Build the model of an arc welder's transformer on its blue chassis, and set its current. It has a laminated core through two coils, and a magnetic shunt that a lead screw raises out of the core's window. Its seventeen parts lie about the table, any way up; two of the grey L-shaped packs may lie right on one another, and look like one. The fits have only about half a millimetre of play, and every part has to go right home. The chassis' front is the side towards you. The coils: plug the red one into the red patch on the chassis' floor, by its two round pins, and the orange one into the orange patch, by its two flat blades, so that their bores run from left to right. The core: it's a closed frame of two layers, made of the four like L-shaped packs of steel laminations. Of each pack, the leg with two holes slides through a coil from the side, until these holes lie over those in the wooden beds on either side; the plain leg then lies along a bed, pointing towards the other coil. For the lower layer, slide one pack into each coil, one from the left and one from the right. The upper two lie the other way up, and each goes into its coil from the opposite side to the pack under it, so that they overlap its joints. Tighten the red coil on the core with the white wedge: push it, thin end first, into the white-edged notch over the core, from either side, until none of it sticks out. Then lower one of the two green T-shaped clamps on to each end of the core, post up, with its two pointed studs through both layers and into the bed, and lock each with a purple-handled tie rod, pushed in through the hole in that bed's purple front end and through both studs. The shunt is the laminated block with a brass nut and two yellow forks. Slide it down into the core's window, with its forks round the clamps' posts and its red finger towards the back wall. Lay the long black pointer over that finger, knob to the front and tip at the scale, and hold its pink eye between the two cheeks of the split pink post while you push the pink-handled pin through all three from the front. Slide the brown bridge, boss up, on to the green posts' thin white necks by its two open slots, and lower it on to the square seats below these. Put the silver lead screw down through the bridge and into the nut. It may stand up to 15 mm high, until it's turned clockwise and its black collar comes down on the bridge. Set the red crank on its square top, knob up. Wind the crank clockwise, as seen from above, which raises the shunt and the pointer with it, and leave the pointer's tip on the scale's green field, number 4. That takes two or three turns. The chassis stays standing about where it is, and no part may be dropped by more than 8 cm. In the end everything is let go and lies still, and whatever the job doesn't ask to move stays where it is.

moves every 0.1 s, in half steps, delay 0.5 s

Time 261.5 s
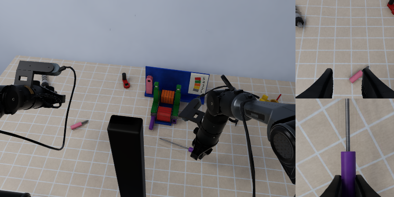C548 R539678357492600499561506579014 L434643383508569572599500488027

R449498500535572507490
R445508500536568513490
R443516501535566519490
R450530502529554520490
R456540505523544521490
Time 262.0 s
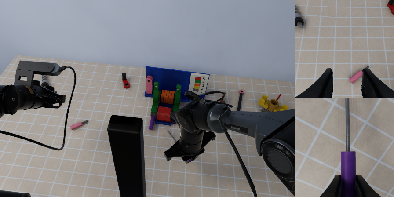C548 R531678354507599510593489536014 L434643383508569572599500488027

R474546514515526516490
R491546522509514509490
R503530534505504503490
R509512545
R507498535
